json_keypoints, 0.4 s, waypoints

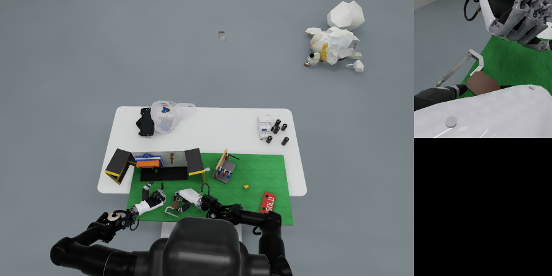R 273 140 97, -38 84 -40, 92 38 -7, 43, tips -56 107 187, -62 173 204, -63 120 151, -83 124 141, -103 129 132. L 360 236 171, 98 -11 18, 5 -70 -71, 49, tips 35 106 188, 38 188 198, 43 126 147, 64 131 139, 85 135 132. Camera 34 -18 1286, 47 1 -88, 4 -100 1
{"right": {"points": [318.9, 39.3, 144.8, 244.3, 127.6, 99.6, 302.6, 151.9, 95.2], "thumb": [-56.4, 107.4, 187.2], "index": [-62.1, 173.2, 203.7], "middle": [-63.1, 119.7, 150.6], "ring": [-83.2, 124.5, 140.8], "little": [-103.4, 129.3, 131.8]}, "left": {"points": [243.1, 248.7, 149.3, 362.2, 211.6, 146.2, 358.7, 259.7, 195.2], "thumb": [35.2, 105.7, 187.8], "index": [37.6, 188.2, 197.7], "middle": [43.0, 126.4, 146.6], "ring": [64.4, 131.3, 139.4], "little": [85.4, 134.8, 132.2]}}

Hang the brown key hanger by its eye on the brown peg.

{"right": {"points": [319.8, 32.5, 144.7, 266.3, 131.4, 101.5, 284.8, 138.8, 100.1], "thumb": [-56.4, 107.3, 187.3]}, "left": {"points": [243.0, 248.7, 149.4, 362.3, 209.8, 144.5, 358.5, 261.5, 197.0], "thumb": [35.3, 106.5, 187.9], "index": [37.7, 187.9, 197.8], "middle": [42.9, 126.4, 146.4]}}
